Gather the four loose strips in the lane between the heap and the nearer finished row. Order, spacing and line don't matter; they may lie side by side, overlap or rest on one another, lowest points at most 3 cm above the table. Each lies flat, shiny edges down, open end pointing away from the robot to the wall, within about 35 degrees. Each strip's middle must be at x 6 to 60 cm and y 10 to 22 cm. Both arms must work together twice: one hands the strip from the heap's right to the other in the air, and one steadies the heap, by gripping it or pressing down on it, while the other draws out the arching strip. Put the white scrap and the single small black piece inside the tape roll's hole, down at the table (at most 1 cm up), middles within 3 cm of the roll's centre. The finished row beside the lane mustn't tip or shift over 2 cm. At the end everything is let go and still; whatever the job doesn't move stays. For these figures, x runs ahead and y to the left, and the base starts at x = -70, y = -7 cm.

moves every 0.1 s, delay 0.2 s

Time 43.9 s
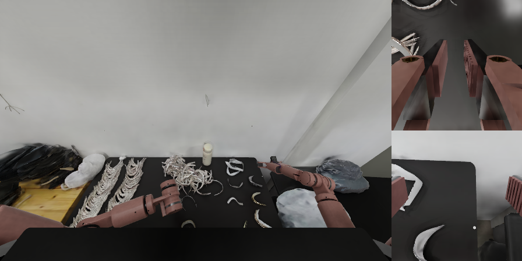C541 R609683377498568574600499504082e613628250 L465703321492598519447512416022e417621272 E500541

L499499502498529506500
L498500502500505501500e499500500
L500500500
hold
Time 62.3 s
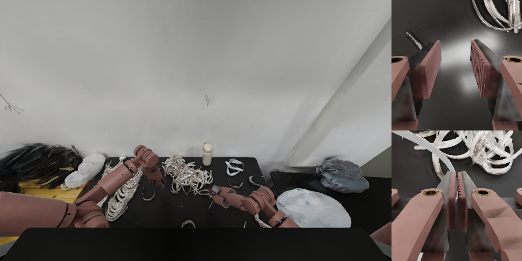C541 R519696334466579551567483572002e592626244 L454698344512599508588493452027e410618282 E500541

L585475477515537491500e508503492
L578475469513533492500e508503492
L562479470510526493500e507502494
L537486479506515495500e503501496
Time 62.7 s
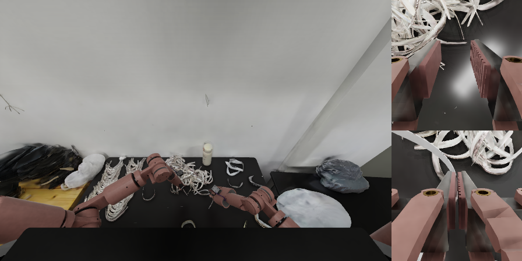C541 R519696334466579551567483572002e592626244 L488688335531593518552499414027e412619279 E500541

L514495491502505498500e501501498
L502500498
hold
hold
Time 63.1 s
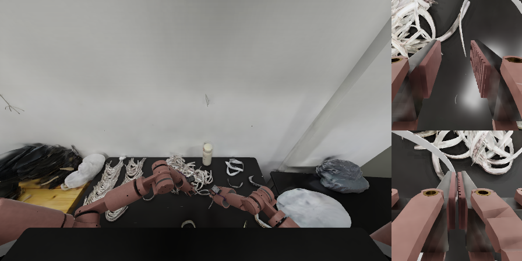C541 R519696334466579551567483572002e590626242 L495685331536592518544500410027e414620278 E500541

hold
R493485497500508500498
R487470493500516500498
R484471493500511502498
R489480495
R494486498
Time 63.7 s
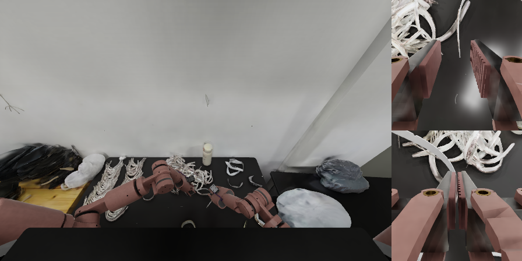C541 R516687331474579555576482562002e581623237 L495685331536592518544500410027e414620278 E500541

R496490498
R498495499
Re503501503
Re503502504
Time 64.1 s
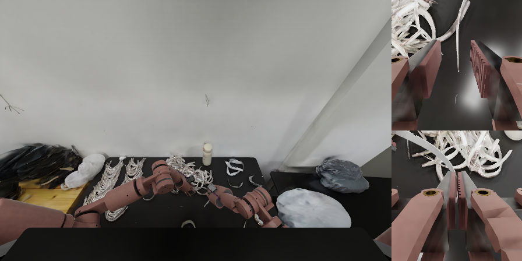C541 R515684331474579555577482562002e578622236 L495685331536592518544500410027e414620278 E500541

hold
hold
hold
L500500500500500500473
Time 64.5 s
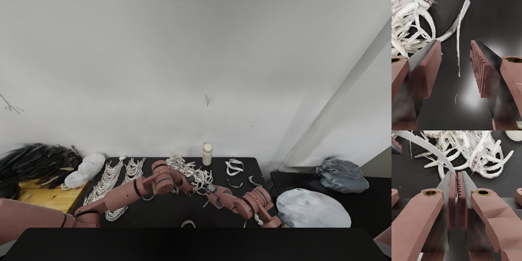C541 R514684330474579555577483562002e578622236 L495685331536592518544500410027e414620278 E500541

L500500500500500500473
L500499500500500500484
hold
hold
